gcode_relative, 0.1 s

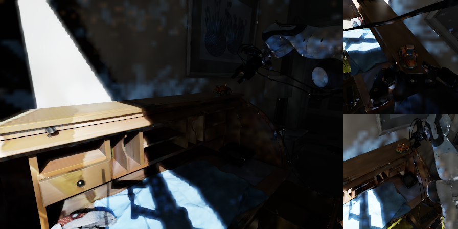R 719 -299 700, 56 47 -68, 79 -54 28, 88. Camera 170 671 722, 75 -63 -22, -65 -76 -1

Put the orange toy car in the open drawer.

G91 G1 X0.6 Y0.0 Z-0.5 A0.0 B0.0 C0.0 S88.6
